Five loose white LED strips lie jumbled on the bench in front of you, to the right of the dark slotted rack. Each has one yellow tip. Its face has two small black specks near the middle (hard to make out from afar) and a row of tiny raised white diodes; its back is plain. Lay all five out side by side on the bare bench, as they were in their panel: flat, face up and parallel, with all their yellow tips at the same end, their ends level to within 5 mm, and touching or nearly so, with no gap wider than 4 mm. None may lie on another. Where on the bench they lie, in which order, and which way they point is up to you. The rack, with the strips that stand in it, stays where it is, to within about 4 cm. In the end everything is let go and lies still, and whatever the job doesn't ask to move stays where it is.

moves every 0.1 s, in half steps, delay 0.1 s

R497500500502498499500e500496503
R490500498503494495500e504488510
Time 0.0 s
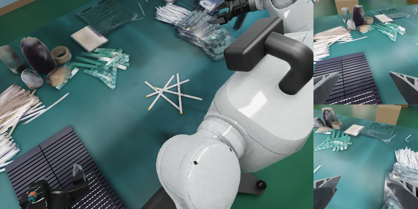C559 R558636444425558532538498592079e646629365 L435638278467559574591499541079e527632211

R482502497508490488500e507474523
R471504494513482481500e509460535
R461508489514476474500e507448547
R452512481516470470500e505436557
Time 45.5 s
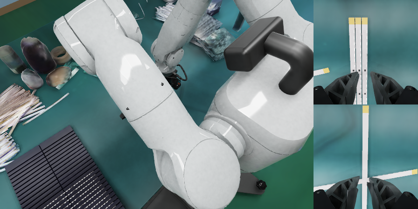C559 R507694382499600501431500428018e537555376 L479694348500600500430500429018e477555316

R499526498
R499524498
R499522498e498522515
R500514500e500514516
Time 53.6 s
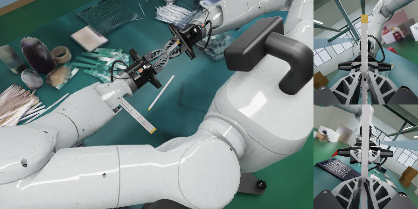C559 R505628375430500428438450560008e617587408 L509621373570499572562550440008e449574264

L500500500500500500493
L500500500500500500493
R500498500500500500514
R500496500500500500511 L500498500
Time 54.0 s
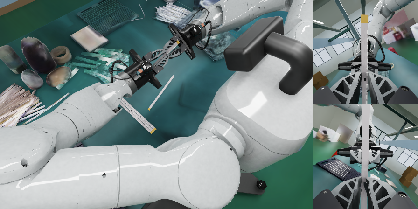C559 R505628375430500428438450560010e618587408 L509621373570499572562550440008e449574263

R505488506500500500508 L495490494
R512480511 L489482488e502510463
R513476515 L485478486e501514456
R508484509 L491482492
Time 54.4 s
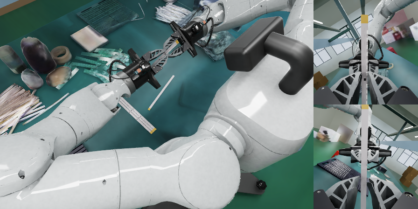C559 R507625377431501428437450560018e620587407 L507619371570500572562550440008e450574260

R501494504 L497492497
hold
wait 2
L507514499497504505493e499496508
L527558492489514521493e498488528
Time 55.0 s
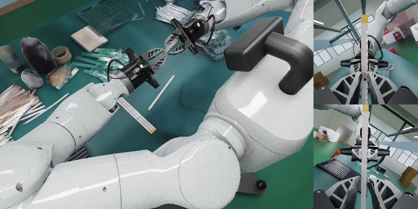C559 R507624377430500428438450560018e621587407 L507618371570500571561550439008e450574260

L545618479479526543493e499476557
L545668460469536562493e503466582
L525698438463546576493e512458601
L488710423463552586493e523458613
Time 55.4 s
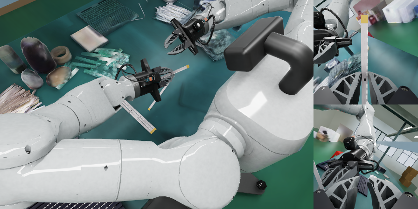C559 R507624377430500428438450560018e621587407 L516650363576544547520553418008e452569274

L443702417467554593493e533460620
L400676423473556596493e546462619
L373636441480554592493e555468611
L363594466486550584493e559476597
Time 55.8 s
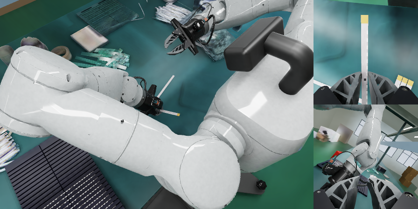C559 R507624377430500428438450560018e621587407 L498687347538592509456527414008e459562296

L373558486491544572493e556484581
L398532502495536552493e546490561
L436514506498522531493e529494536
L471504504499508514493e512498514
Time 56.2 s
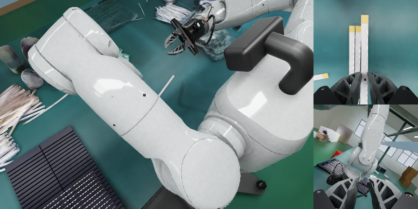C559 R507624377430500428438450560018e621587407 L478695346502600500430501428008e468559309

L491500502
hold
hold
hold
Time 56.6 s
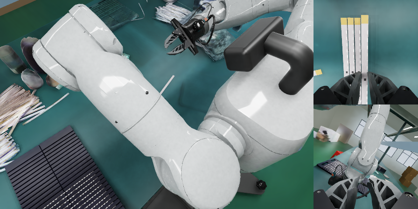C559 R507624377430500428438450560018e621587407 L477695346500600500430500429008e469559311

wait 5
L502504499
L502506499
L502508499
L500508500
L500508500
L500506500
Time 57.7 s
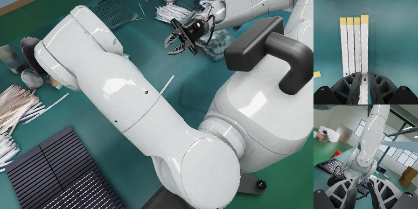C559 R507624377430500428438450560018e621587407 L477697346500600500430499429008e469560311

L500506500
L499506498
L499508498
L500508500
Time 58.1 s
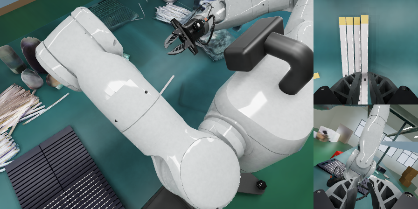C559 R507624377430500428438450560018e621587407 L477698346500600500430499429008e468561312

L500506500
L500506500
L499506498
L499506498
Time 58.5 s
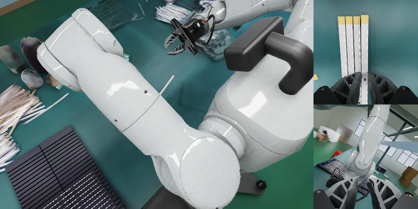C559 R507624377430500428438450560018e621587407 L477699346500600500429499429008e468562312

hold
hold
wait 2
L500500500502498499514
L500500500502498499511
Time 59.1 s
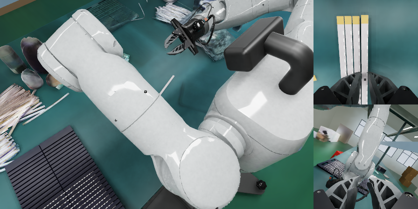C559 R507624377430500428438450560018e621587407 L477699346500600500430500429010e468562312

L500500500500498500508
hold
hold
hold
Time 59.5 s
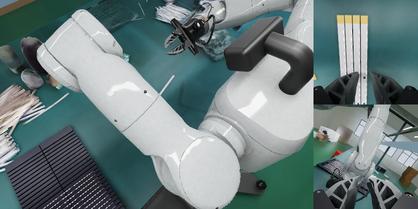C559 R507624377430500428438450560018e621587407 L477699346500600500430500428018e468561312

L502488499
L502476499
L498470501
L498472501
L500484500
